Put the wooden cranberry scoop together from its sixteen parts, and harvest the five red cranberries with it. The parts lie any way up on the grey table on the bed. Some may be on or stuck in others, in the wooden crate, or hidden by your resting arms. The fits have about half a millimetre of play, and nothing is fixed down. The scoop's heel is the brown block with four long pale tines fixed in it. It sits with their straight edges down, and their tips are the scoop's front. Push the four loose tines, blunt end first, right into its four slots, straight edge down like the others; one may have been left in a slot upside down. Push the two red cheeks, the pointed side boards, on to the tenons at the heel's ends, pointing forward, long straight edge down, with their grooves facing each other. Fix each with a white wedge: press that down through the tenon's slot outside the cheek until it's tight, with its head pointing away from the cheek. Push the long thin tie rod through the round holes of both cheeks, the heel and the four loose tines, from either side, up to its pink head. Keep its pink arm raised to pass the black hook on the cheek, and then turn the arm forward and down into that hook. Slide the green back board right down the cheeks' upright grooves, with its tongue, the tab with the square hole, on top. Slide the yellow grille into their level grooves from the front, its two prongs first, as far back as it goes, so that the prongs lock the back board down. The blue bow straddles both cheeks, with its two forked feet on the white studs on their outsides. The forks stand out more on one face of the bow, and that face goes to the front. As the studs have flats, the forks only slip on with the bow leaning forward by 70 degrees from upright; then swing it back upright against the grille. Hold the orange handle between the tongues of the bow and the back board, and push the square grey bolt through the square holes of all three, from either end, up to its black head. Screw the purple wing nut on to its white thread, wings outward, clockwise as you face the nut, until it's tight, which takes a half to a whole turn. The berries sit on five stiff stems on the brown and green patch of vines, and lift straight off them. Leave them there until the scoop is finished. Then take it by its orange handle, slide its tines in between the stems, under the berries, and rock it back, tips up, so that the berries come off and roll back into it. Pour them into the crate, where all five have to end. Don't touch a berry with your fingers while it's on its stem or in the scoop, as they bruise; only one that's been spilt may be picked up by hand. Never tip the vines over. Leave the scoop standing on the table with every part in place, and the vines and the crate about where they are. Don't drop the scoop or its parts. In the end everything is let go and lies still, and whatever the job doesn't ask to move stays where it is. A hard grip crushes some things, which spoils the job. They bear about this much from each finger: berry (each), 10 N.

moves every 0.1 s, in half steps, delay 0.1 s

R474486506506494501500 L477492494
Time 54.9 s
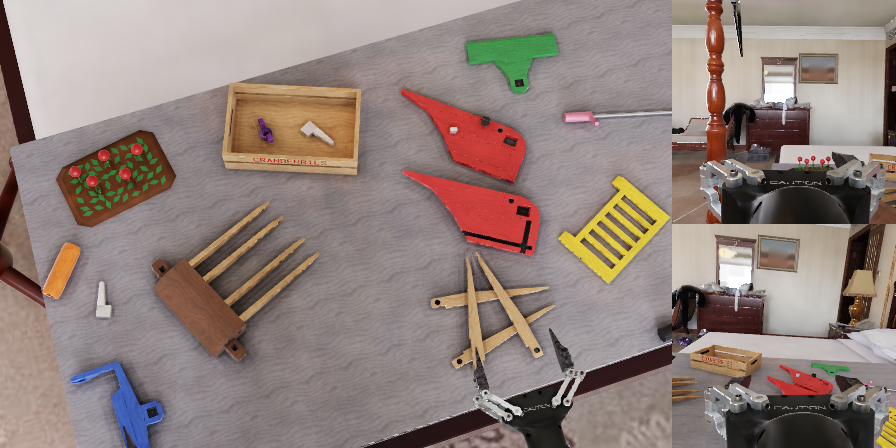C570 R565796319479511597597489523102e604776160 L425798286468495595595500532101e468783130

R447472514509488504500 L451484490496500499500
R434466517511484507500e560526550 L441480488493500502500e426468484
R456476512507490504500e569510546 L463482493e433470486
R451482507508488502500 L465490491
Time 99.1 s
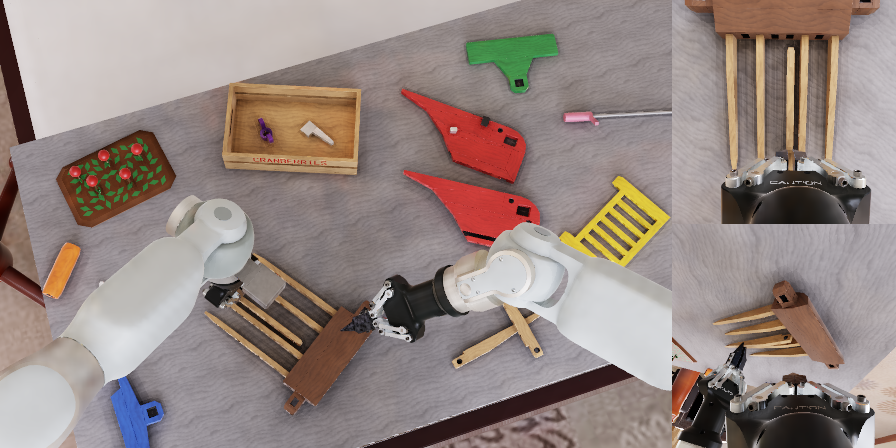C570 R507816322427567488540528413000e636747284 L467838341499600501439500421007e424720277

R489520495523470489500 Le490516498
R489520495521470489500 L501502496
R486522497521472489500
R486524499521472489500
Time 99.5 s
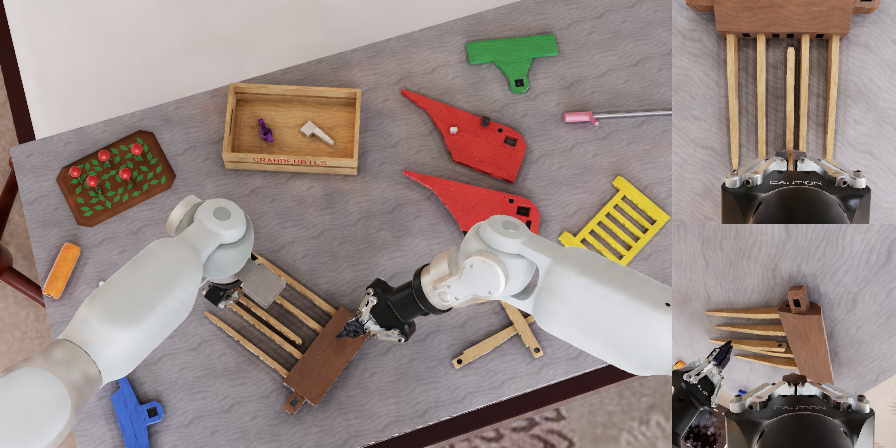C570 R505822321436575485560537429000e630747290 L467838341499600501439500421007e423721276

R487526495521470489500
R484532496521472489500e464476537
R485534494519474490500e459444541
R492522498514484493500 Le492516498
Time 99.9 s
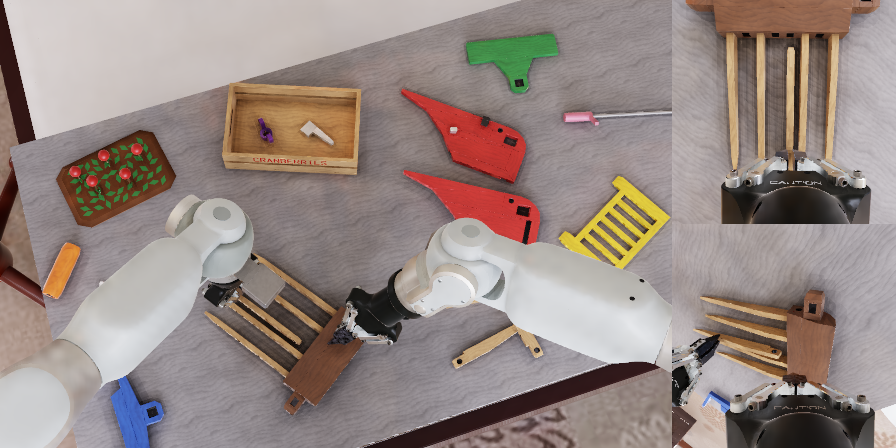C570 R502829319445582484576541449000e624744296 L467838341499600501439500421007e423722276

R497518503507494496500 Le492518498
R494520501e482478514
R494520499e482476514
R498514501
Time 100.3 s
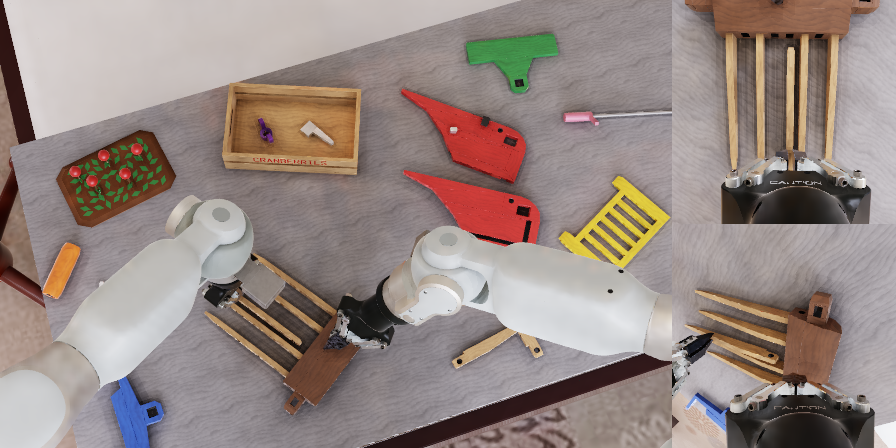C570 R501833319447583485578541452000e619738300 L467838341499600501439500421007e422723276

R498512501
R496512501e483476512
R496514501e478468515
R497512503
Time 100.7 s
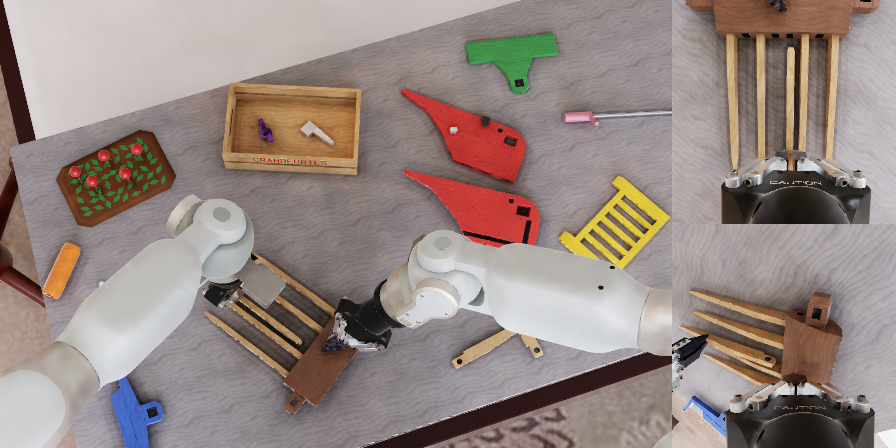C570 R500835318446583485577541452000e617735301 L467838341499600501439500421007e422723276

R500510502 Le496512499
R502508499 Le496512499
R504506499
R504506499
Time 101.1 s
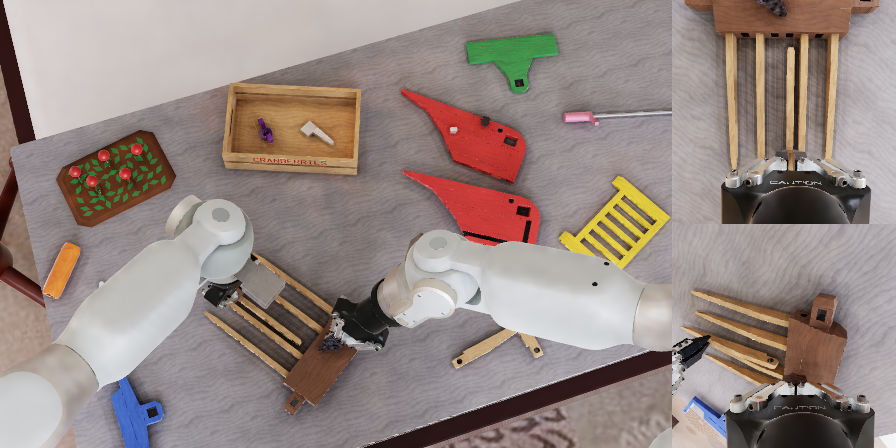C570 R500835319446583485577542452000e616733302 L467838341499600501439500421007e421724276

R504506499
R504506499
R504506499
R504506499
R504506499
R504506499
R504506499
R504506499
R504506499
R504506499 L505502497500500502509
R504506499 L510504494
R504506499 L516506492
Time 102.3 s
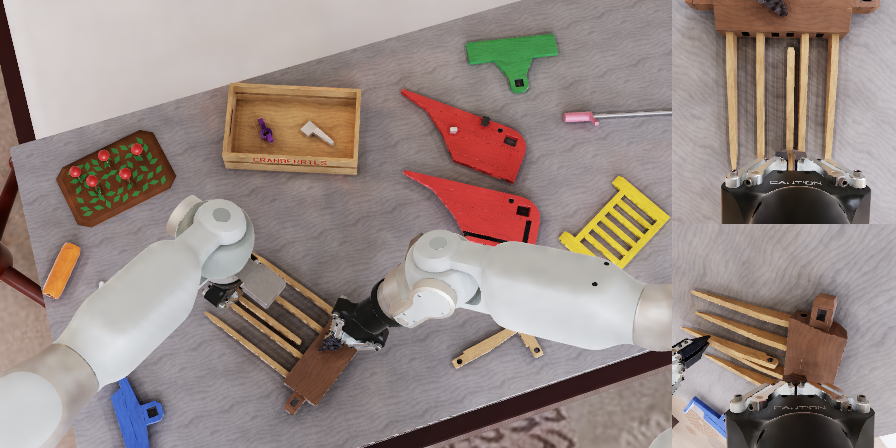C570 R500835319446583485577542452000e616733302 L468838341498600501439499421008e422725276

R504506499 L515504491502502500500
R504506499 L509502496
R504506499 L510500494
R504506499 L510500494
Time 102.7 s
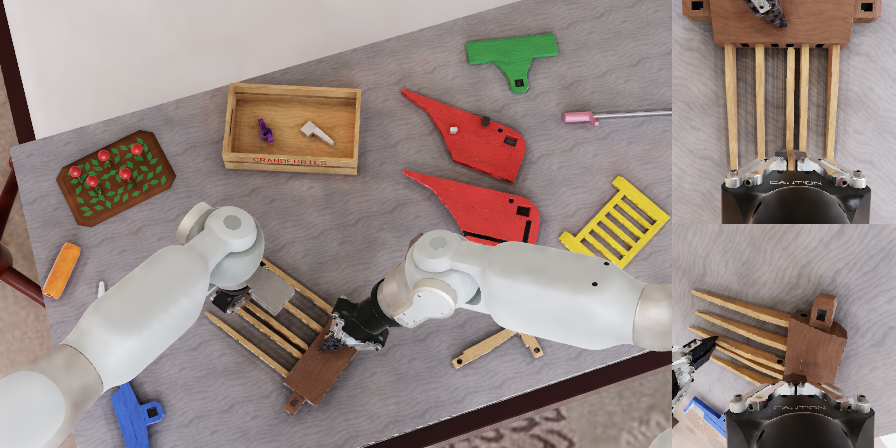C570 R500835319446583485577542452000e616733302 L470839339498600501439500421008e422725276

R504506499 L512500493e496512499
R504506499 L512498493e494514499
R504506499 L510500494
R504506499 L505500497
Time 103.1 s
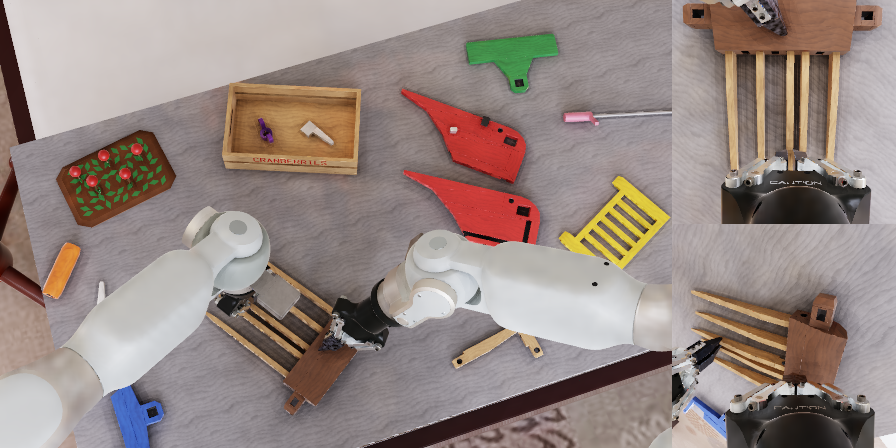C570 R500835319446583485577542452000e616733302 L472839338498600501438500421008e421726276

R504506499
R504506499
R504506499
R504506499
R504506499
R504506499
R504506499
R504506499
R504506499
R504506499
R504506499
R504506499 L505500497
R504506499 L510500492
R504506499 L512500493501500502500
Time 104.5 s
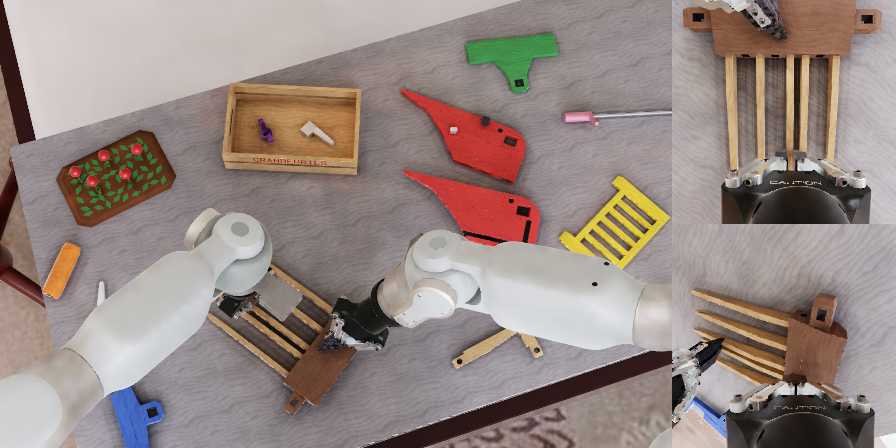C570 R500835319446583485577542452000e616733302 L472839337498600501439500421008e421726276

R504506499 L512500493
R504506499 L514500493
R504506499 L510500492
R504506499 L507500496
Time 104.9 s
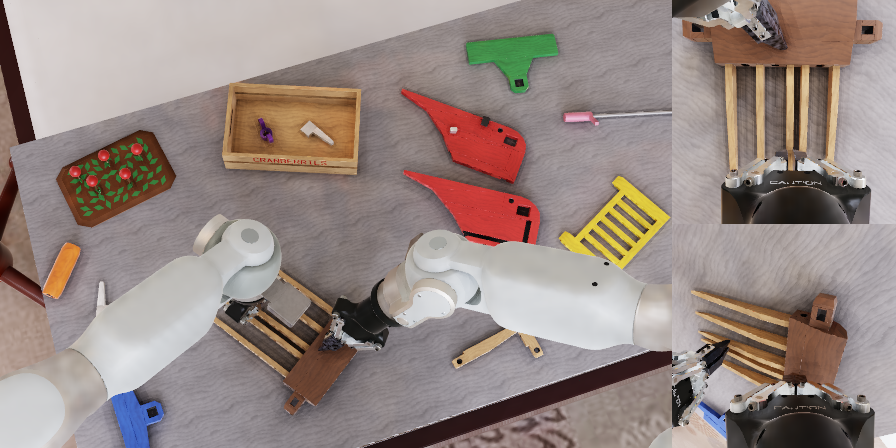C570 R500835319446583485577542452000e616733302 L474839335497600502439500421008e422726276

R504506499 L504500499e498508500
R504506499 Le498508500
R504506499
R504506499
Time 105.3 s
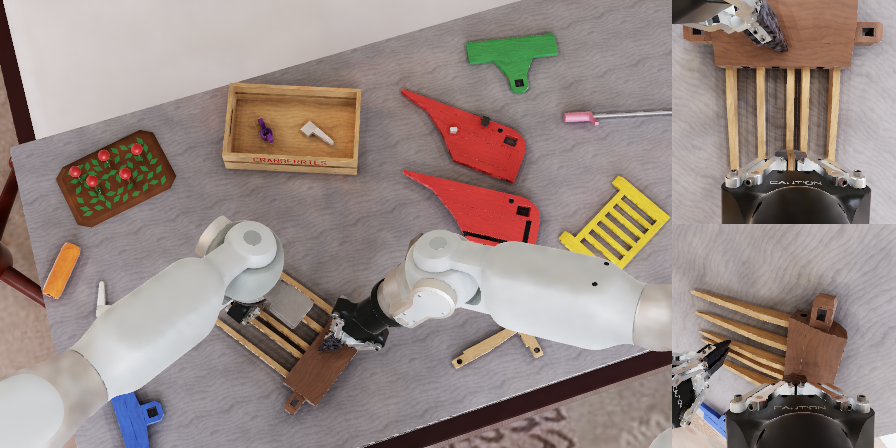C570 R500835319446583485577542452000e616733302 L475839336497600502439500421008e421727276

R504506499
R504506499
R504506499
R504506499
R504506499
R504506499
R504506499
R504506499
R504506499 L502500499500500500514
R504506499 L502500499500500500508
R504506499 L497498503
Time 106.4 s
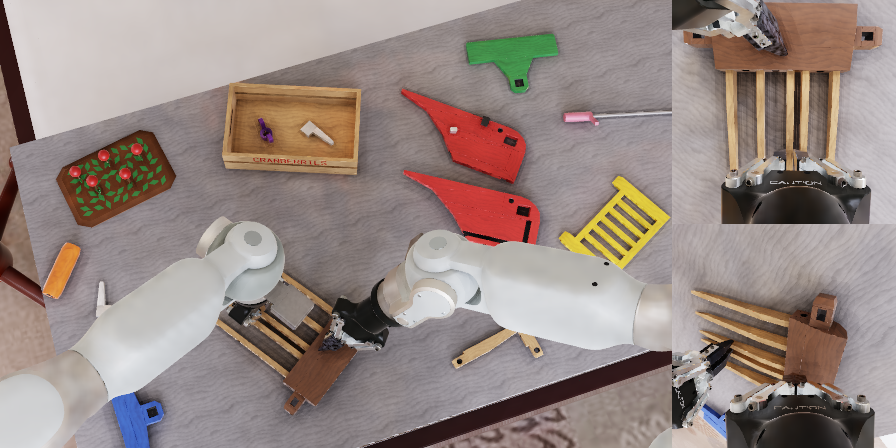C570 R500835319446583485577542452000e616733302 L476840335497600502438500421017e421727276

R504506499 L495498505
R504506499 L495498505
R504506499 L495498505
R514478501 L497498503
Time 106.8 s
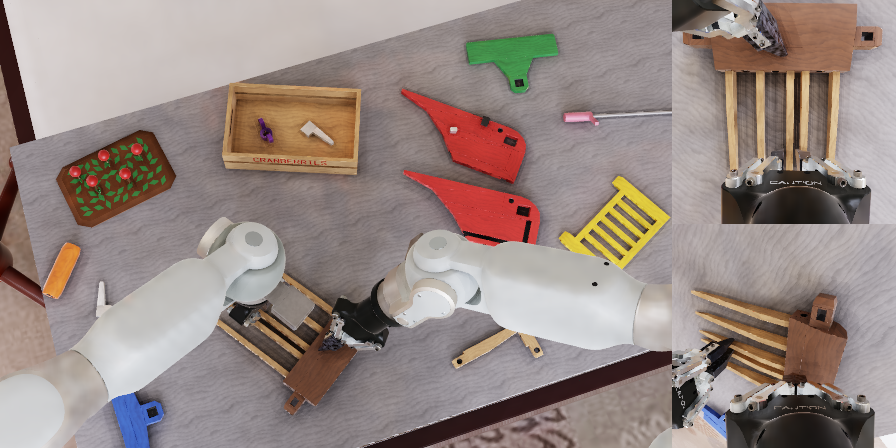C570 R500835319446583485577542452000e617733301 L475839335497600502438500421016e421727276

R522452503
R533446510496514499500
R536454511494528501500e543460467
R544470507494534499500e546464462
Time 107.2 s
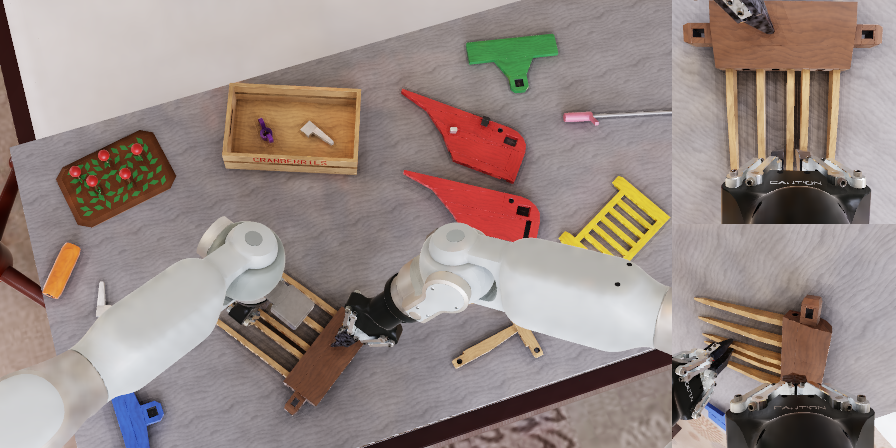C570 R507828319446584488573538443000e622729297 L475839335497600502438500421016e421727276

R546478505495534497500
R543482502492536498537
R543486502492536500537
R543486502492534500529
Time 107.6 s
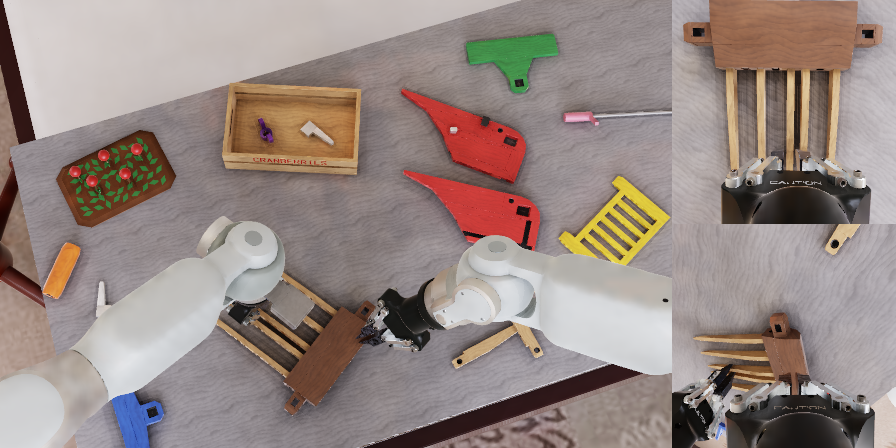C570 R516825320447585497556532424027e632726289 L475839335497600502438500421016e421727276

R542488504492534498511e537494458 Le494510499
R540488504492536498500 Le494512499
R543488502492536498500
R542488504494534499500
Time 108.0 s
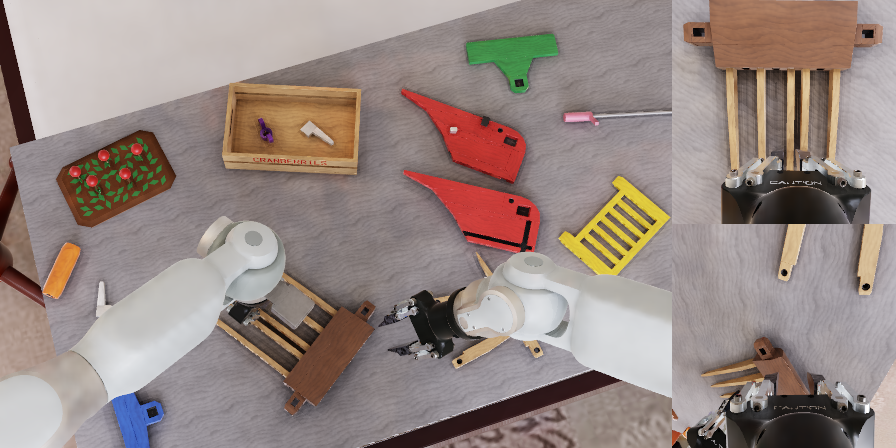C570 R526824321450586505534525409037e639726280 L475839335497600502438500421016e421728276

R540490504494534499500
R540490504492536498500
R540490504492536498500
R540488506494534501500
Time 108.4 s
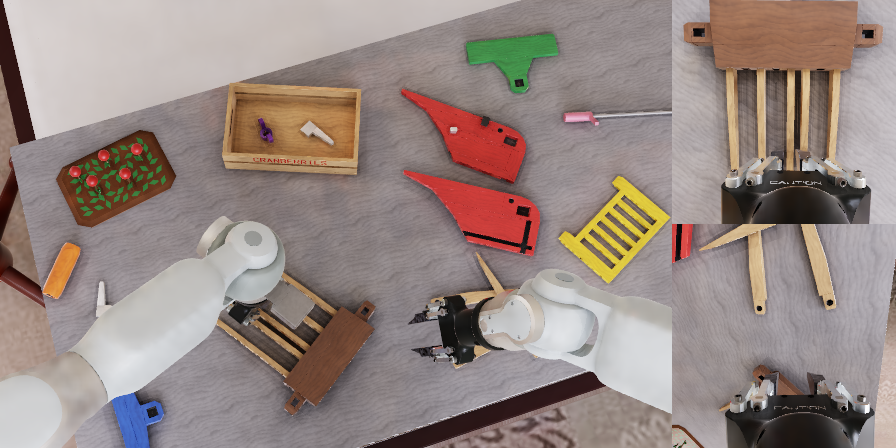C570 R535824322455588513509519402037e645727272 L475839335497600502438500421016e421728276

R540490506494534501500
R541492508494536499500
R542492506494536499500
R542492506492534498500
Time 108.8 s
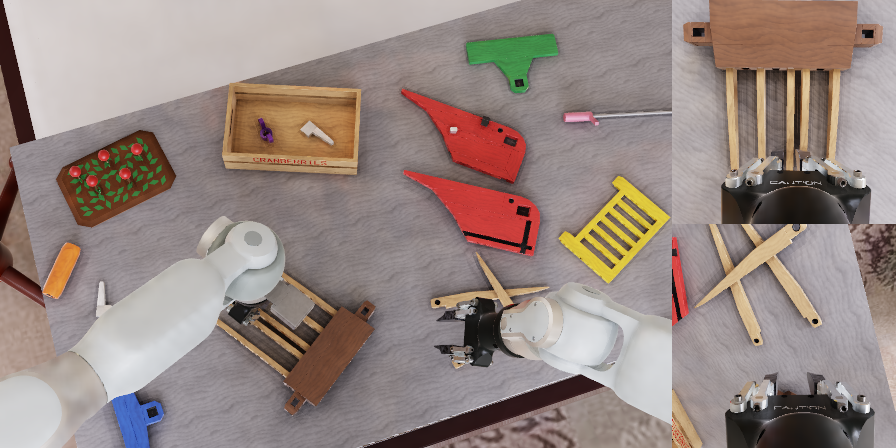C570 R545824323460590519483513402037e650729264 L475839335497600502438500421016e421728276

R542494506492534498500
R541492508494536499500
R542494504494536499500
R541492508495534497500
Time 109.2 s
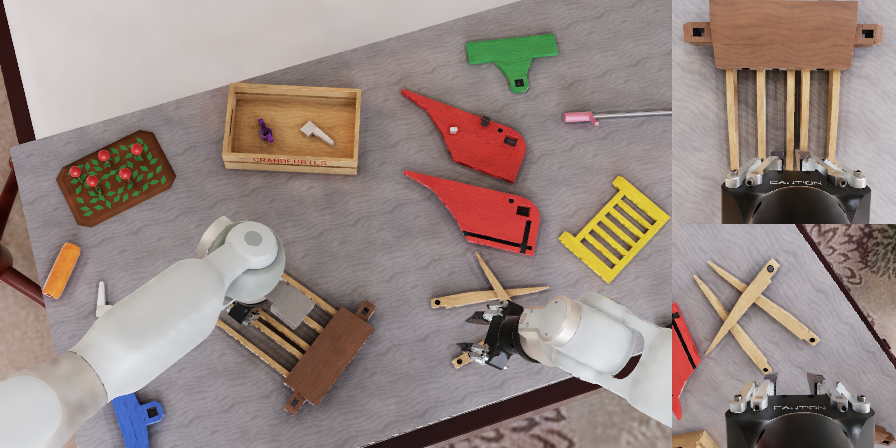C570 R554824323467592522459507409037e651726259 L475839335497600502438500421016e421728276

R544490513495536497500
R546490515495536495500e495446497
R544492513495534495500
R543496510495534497500
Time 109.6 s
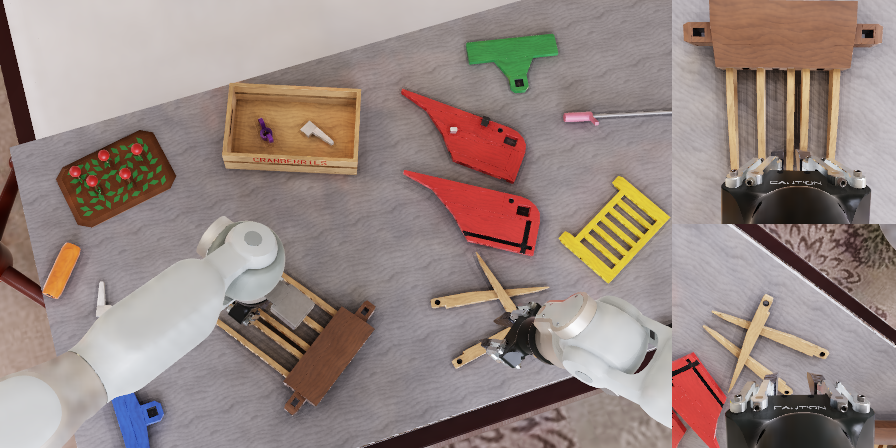C570 R564824324477594524436504423037e651718257 L475839335497600502438500421016e421728276

R543498509494534499500
R539500509494532499500e495474497
R533500510497528497500e490462506
R530498511497522495500
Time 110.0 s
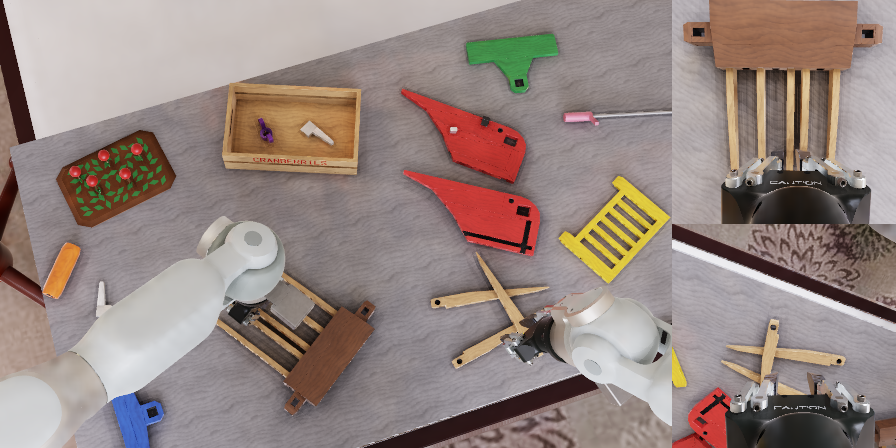C570 R572825325484596523420501441037e650714257 L475839335497600502438500421016e421728276

R521502507497516497500
R514504510500512500500e480454516
R511504507500512500500e472440522
R517504504499510498500
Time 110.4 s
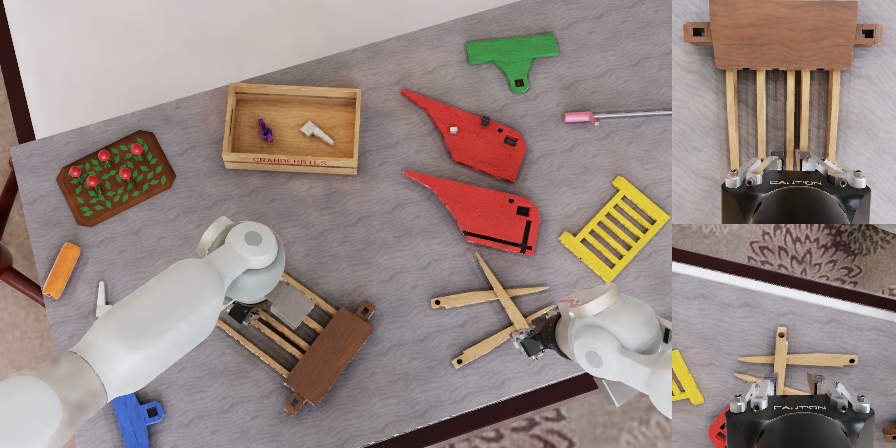C570 R575827326488597523414501450037e647707259 L475839335497600502438500421016e421728276

R515504506499510498500
R513506505498510500500e479468518
R506502508500506500500e475462519
R507500506
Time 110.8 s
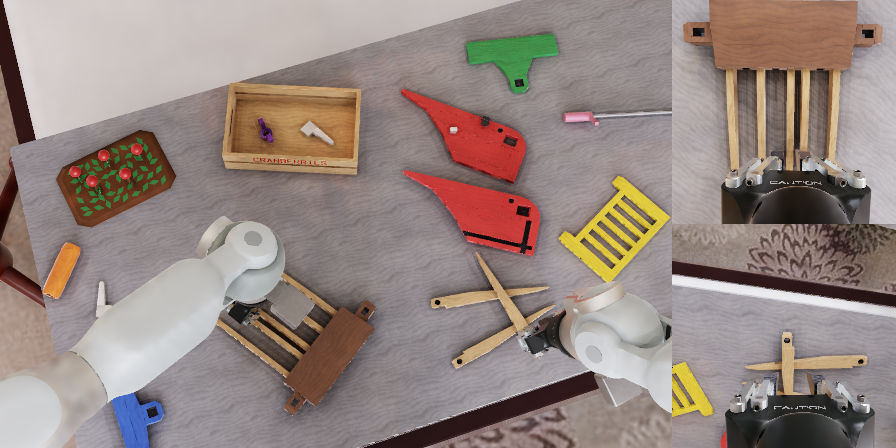C570 R578828326490597522411501455037e644702262 L475839335497600502438500421016e421728276

hold
R497496503
R497496503
R499496506
R499496504
R499496504
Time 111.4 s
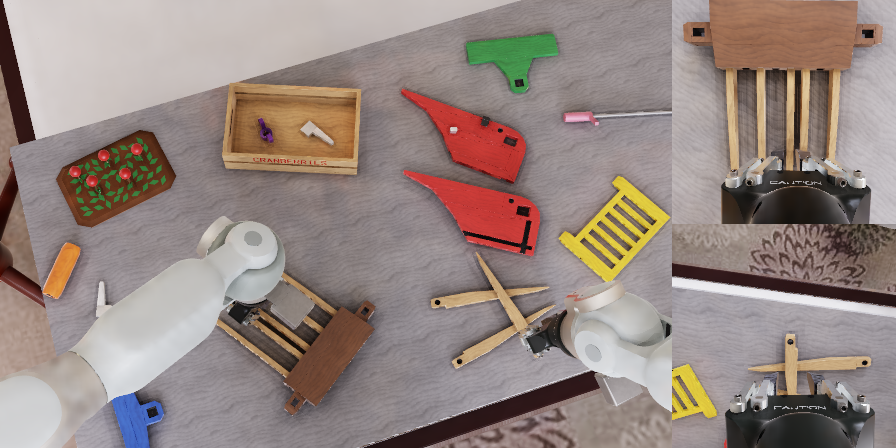C570 R578828326490597522411501455037e643700263 L475839335497600502438500421016e421728276

R498498501
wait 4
R499524506
R495548511
R498554510
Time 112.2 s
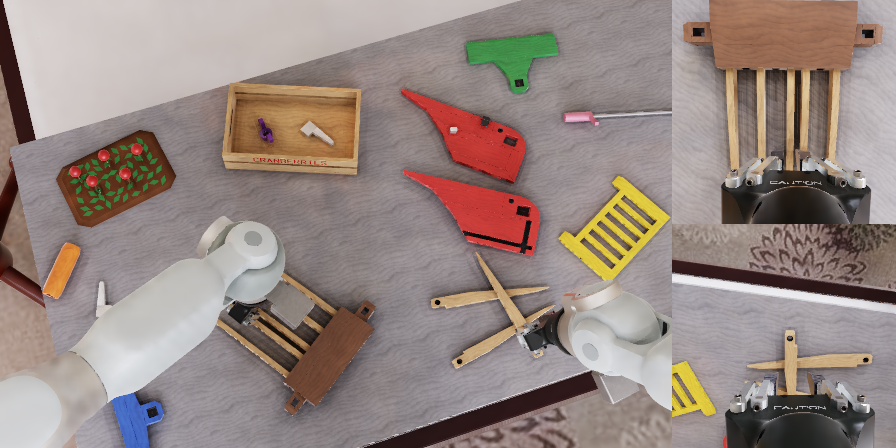C570 R577832328490597523411501455037e642701266 L475839335497600502438500421016e421728276

R498548508e476506546
R499534506e476498537
R501524502
R500512502498500500463
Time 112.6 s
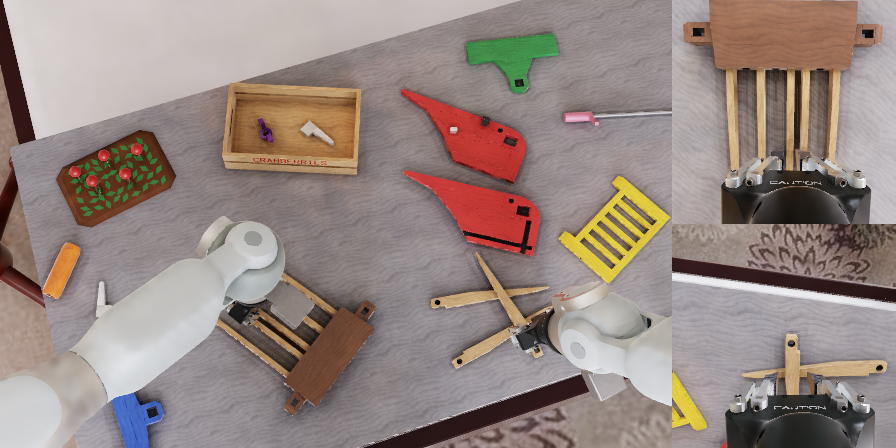C570 R577839329490597522411501455037e639703273 L475839335497600502438500421016e421728276

R500504502500500500463
R504502501500500498475
R502502499500500500484
R500502498500500500484
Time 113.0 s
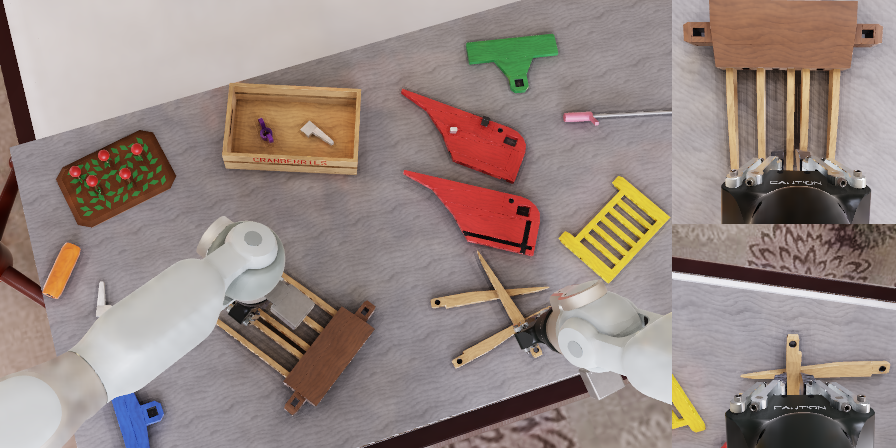C570 R577840330490597522411501455017e638702274 L475839335497600502438500421016e421728276

R500502498500500500484
R500488498
R500474498
R500448502
R499428504
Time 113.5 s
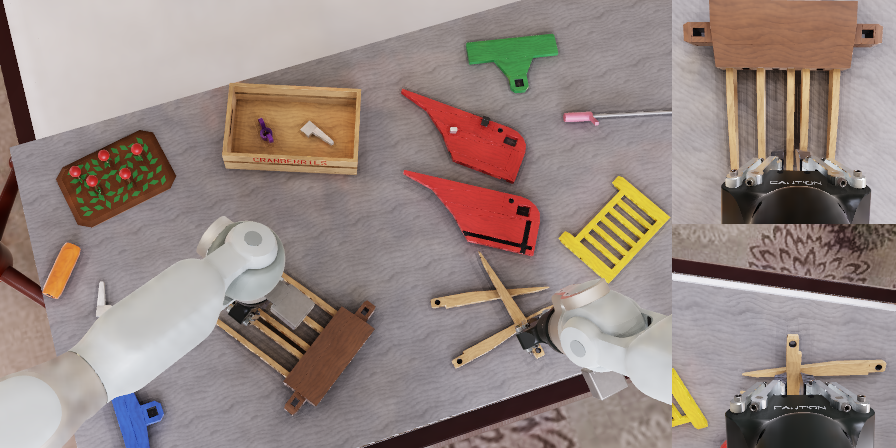C570 R577835329491597521411501455017e639701271 L475839335497600502438500421016e421728276

R496450507
R497482505e497486495
Re495492503
hold
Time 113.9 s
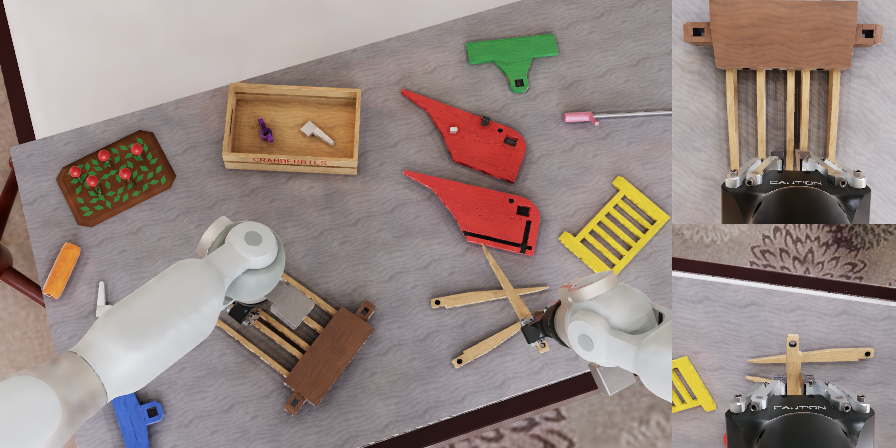C570 R577829329490597522411501455017e640698267 L475839335497600502438500421016e421728276

hold
hold
R474478504509490496490 L500472498
R449458508521480491490 L502444499
R434458509523476489490 L503426503497494495500
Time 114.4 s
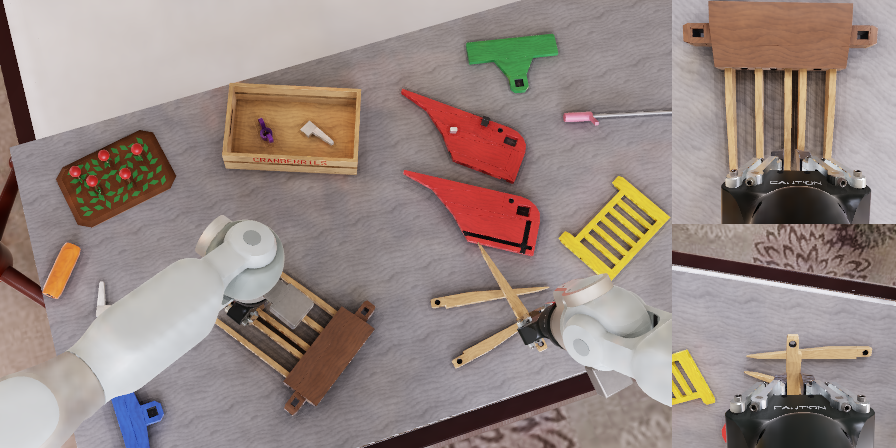C570 R573825331492595529414508450017e638696269 L475834335496600502439499421016e420726275

R437470503521478491490 L501426502494486492500
R457484500514484493490 L499448506497488495500
R455484499516482494490 L498448510494482492500
R443476507523478491490 L497442503487472486500
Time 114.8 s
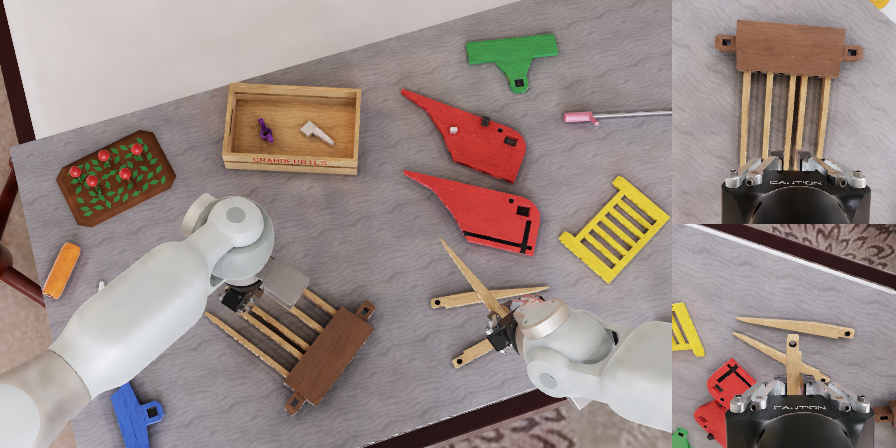C570 R562819333493591541422521441017e631691274 L475822334501600496447497415016e418721273

R432476500523474489490 L490432516489468487508
R432478502524474487490 L491436512489470487508e500466492
R432480500521474489490 L495440511489470487506e502464492
R430480501523474489490 L488442514488468489500
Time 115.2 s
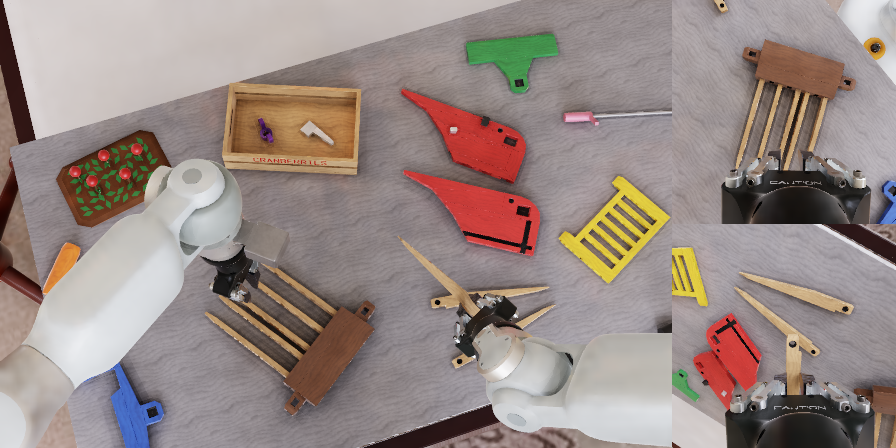C570 R549814334492583556435538434017e620688283 L474809336513598488467493406023e417718271

R433480504523476489490 L494446509487468486500
R432482500521474489490 L493446511489470487500
R432480502524474487490 L493446511489470487500e502470492
R432480502524474487490 L496446509487470486500e504464493
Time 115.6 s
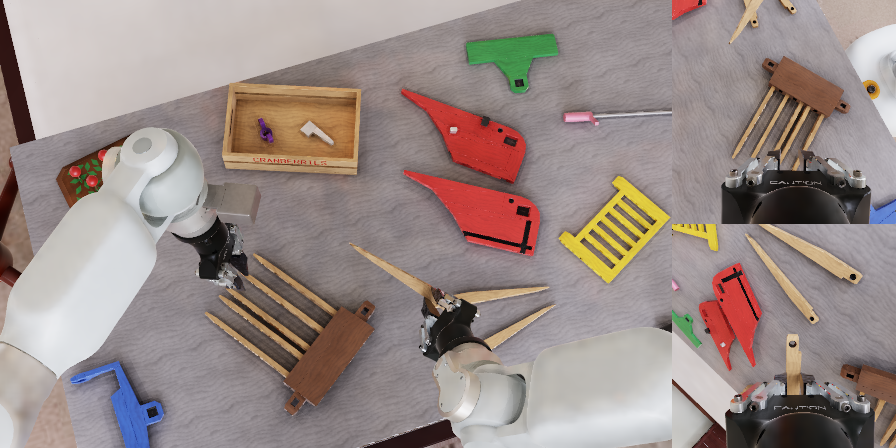C570 R536809336488572569451556433017e606686292 L474798336527594482488485402024e416714270

R430482501523474489490e433510539 L489450512488468489500
R431482504525476490490e436514536 L494452509488468489500
R434484502523476489490 L494454507487470486500
R431482504523474489490 L498452508487470486500e500474490
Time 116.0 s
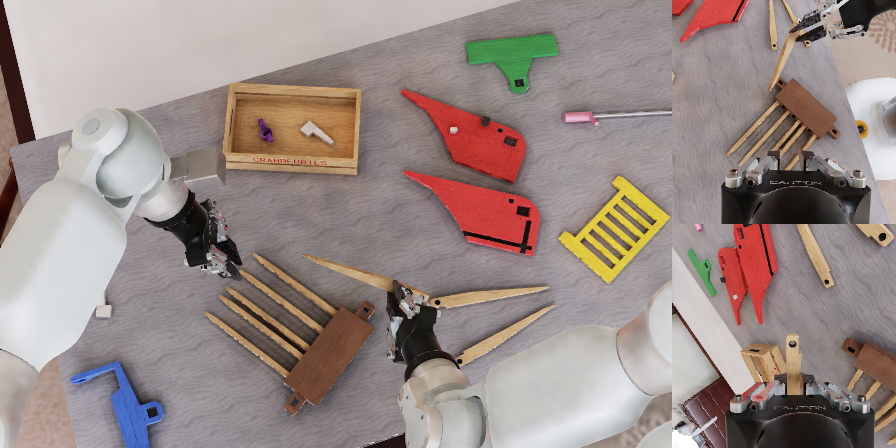C570 R522804337480560578468571437017e591687299 L473788337540590480508475404024e416710268

R433480506523474489490 L503464505489470487500e501470488
R433482506523476489490 L501478504490472491500
R434480509525476490490 L502492499493484494500
R433482506526476488490
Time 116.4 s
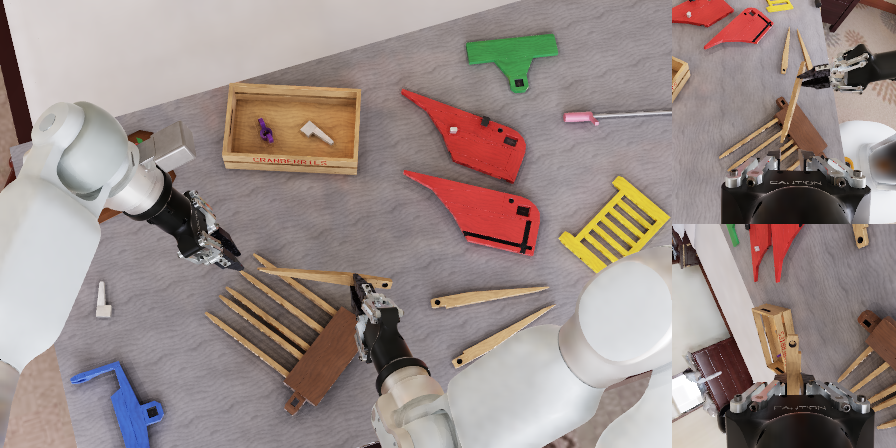C570 R508799338469547583485584447017e578689303 L474782338550585482524467409024e415707266

R462492505514486493490e488524514 L503502497e518472502
R466492504512488495490e508530516 Le524464504
R463488507514488495490 L496502499
R458488504515486496490
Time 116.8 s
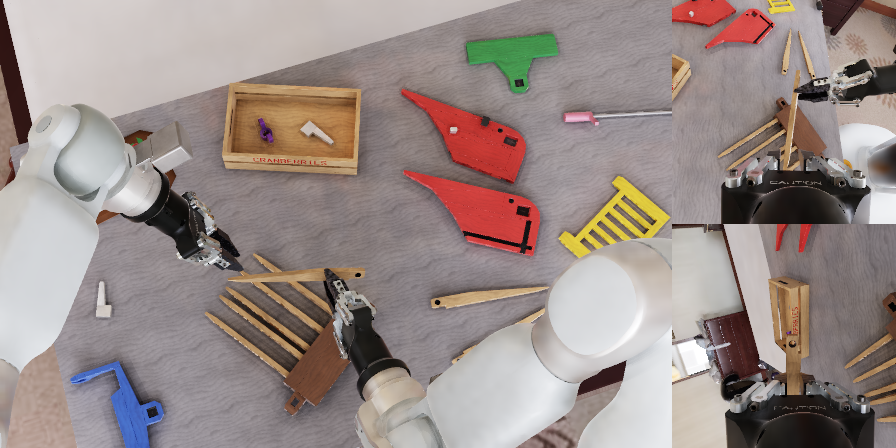C570 R500797339463539584495590456017e574693305 L474783338550585482524467409024e417704266

R475494502509492496490e508522510
R483498502507494496490e520526511 Le524470504
R481494503507492498490 Le528466505
R479494503507492498490 L493502502
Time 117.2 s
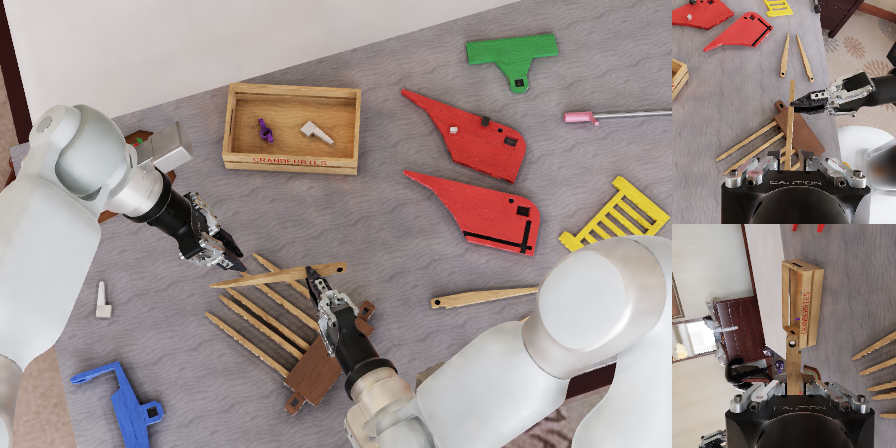C570 R495796340458535584501592462017e573696307 L475783338550585482523467409024e418702266

R483494504507494498490
R485494504507494498490e505512505
R487496503507496498490e509514506 Le520478503
R487496503504496499490 Le522476503
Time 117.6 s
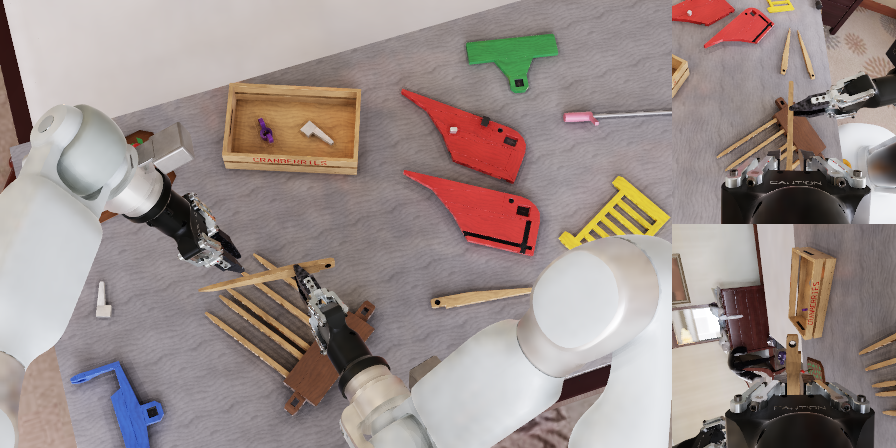C570 R492794340456532584504594467017e572696307 L475783338551584482523466409024e420700266

R485496503504496499490 L496500501
R493496502
hold
hold
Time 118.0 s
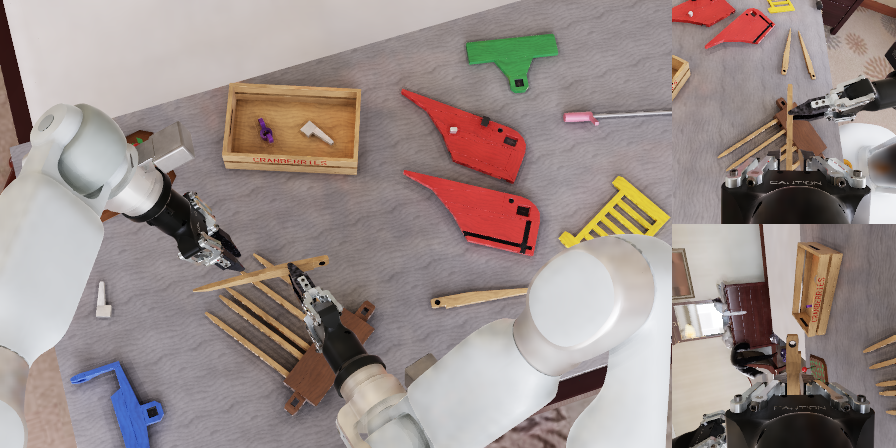C570 R490794340454530584505595468017e571697307 L474783338550585482524467409024e421698266

hold
hold
hold
hold
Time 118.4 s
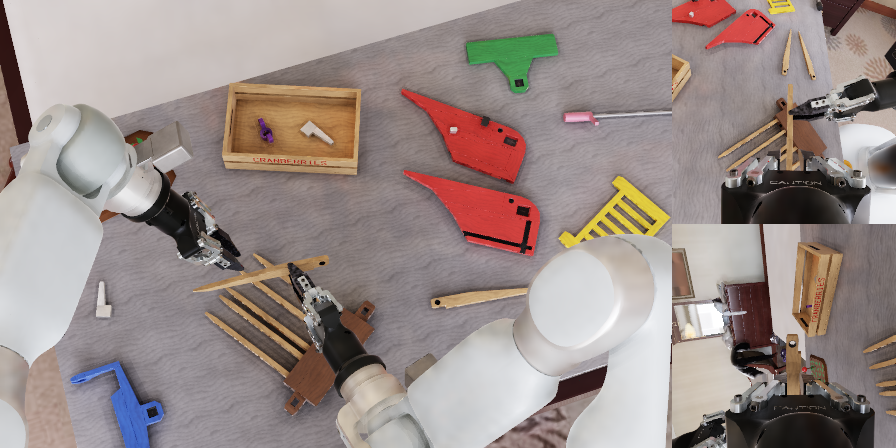C570 R490794340454530584505595468017e571697307 L474783338550585482524467409024e422697266

hold
L511514497
L518526494
L519528488500502500500
L517522490
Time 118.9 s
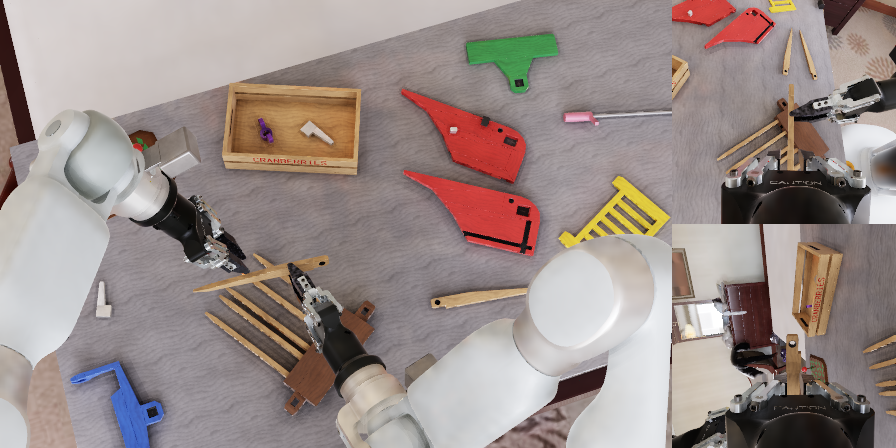C570 R490794340454530584505595468017e571697307 L477787337550585483524468408024e422698267

L514516493
L509516496
L509514496500502498500
L507510496e510494502
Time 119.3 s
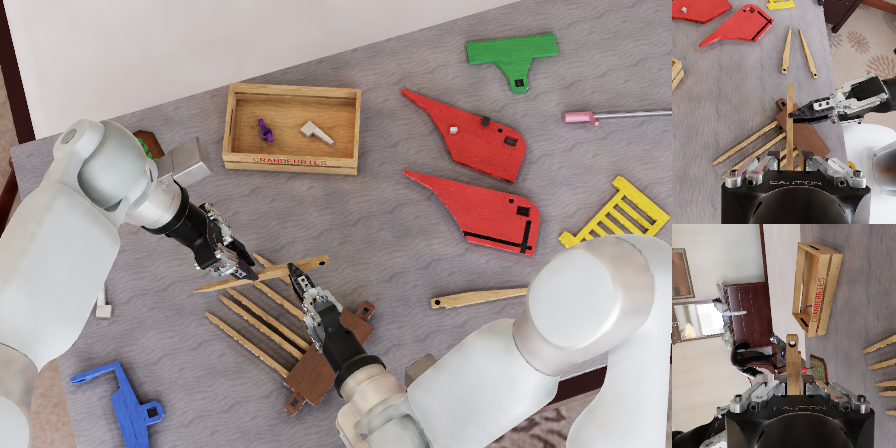C570 R490794340454530584505595468017e571697307 L479790336550585483522468408024e422699267

L507510496e510492502
L503512497
L505512497
L503508497498500500476
